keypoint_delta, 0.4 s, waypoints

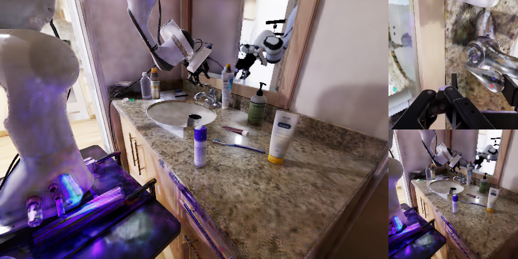R 61 185 968, 55 74 38, -61 67 -42, 58. Camera 325, 1 45 89, 100 -2 0

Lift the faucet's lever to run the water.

R536457526490522490475513480
